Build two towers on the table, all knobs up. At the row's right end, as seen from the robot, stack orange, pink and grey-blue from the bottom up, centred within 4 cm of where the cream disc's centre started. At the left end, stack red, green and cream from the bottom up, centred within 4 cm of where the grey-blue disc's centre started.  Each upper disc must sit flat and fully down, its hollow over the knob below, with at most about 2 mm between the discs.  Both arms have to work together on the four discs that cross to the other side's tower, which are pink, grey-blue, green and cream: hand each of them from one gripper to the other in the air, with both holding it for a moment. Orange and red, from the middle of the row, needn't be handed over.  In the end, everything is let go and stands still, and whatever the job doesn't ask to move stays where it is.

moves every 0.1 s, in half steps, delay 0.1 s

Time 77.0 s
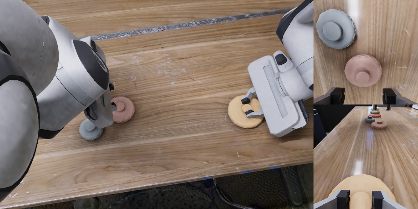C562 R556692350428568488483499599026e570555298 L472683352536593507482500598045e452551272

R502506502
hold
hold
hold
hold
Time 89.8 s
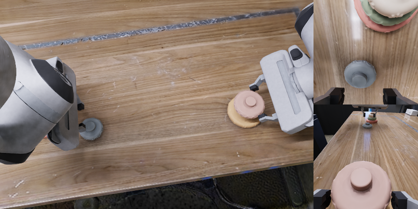C562 R560685350425566492486497599071e573551294 L455686340537593505484501599046e446547268

R504536515495492495500 L500480484
R502530510494492497500 L500482486
R502526510496492497500 L499488492
R503524509496492497500 L499494496
R503524509497494495500
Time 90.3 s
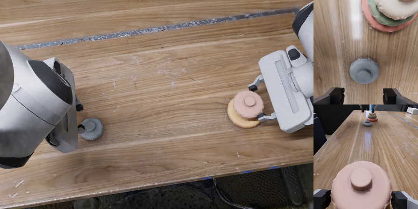C562 R561688351426566490485498599071e573553297 L455683337537593506483500598046e447545265

R501520506496496497500 L500506502
R501512504 L499508504
L499506504
R500496500 L499506504
R500492498 L499506504
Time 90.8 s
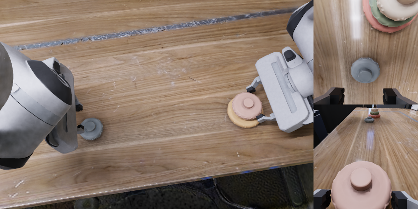C562 R561691352427567487482499598071e573556300 L455682337537593506483500598046e447544264

R500490498 L499506504
R500490498 L499506504
R500490498 L499506504
R500490498 L499506504
R500490498 L499506504
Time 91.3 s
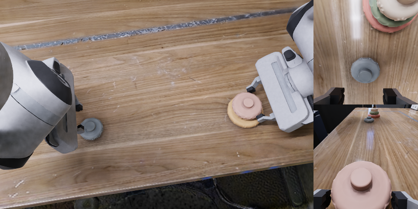C562 R561691352427567487482500598071e573556300 L455682337537593506483500598046e447545264

R500492498 L499506504
R501494496 L499506504
R501498494 L499504506
R501500492 L499502506
R501500492 L499500506
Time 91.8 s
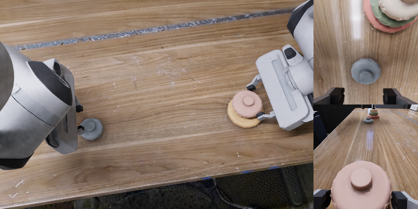C562 R561690353427567487483500598071e573556299 L455683337537593506483500598046e447545265

R501500494
hold
hold
hold
hold
